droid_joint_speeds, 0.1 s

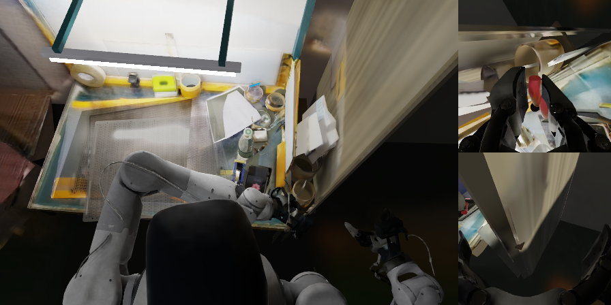R joints -161 -66 162 -125 -19 -49 19, 250 -449 206, 91 35 -25, 35 -94 -2, 126. L joints -2 -97 21 -96 50 -3 -31, 292 -259 116, 21 -70 -68, -58 47 -66, 14. Camera 17 -46 1160, 41 2 -91, 3 -100 0

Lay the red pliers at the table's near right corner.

[0.00, 0.00, 0.00, 0.00, 0.00, 0.00, 0.00, 0.00, -0.12, -0.26, 0.25, -0.10, 0.30, 0.10, -0.34, 1.00]
